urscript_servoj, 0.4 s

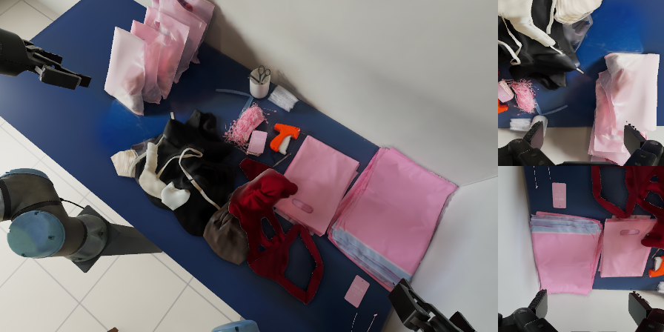R joints 50 -122 107 -98 -71 -38, 404 -401 432, 48 3 -88, -4 100 1, 88. L joints 72 -127 112 -104 -81 -14, 375 415 423, 49 1 -87, 1 100 2, 88. Camera 301 -120 881, 25 18 -95, 59 -81 0
servoj([0.8757, -2.1287, 1.8691, -1.7031, -1.2378, -0.6585]) # right
rq_move(0) # right
servoj([1.2599, -2.2146, 1.9532, -1.8066, -1.4175, -0.2398]) # left
rq_move(0) # left

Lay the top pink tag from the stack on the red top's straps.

servoj([1.1826, -1.7788, 1.6977, -1.7761, -1.3319, -0.4774]) # right
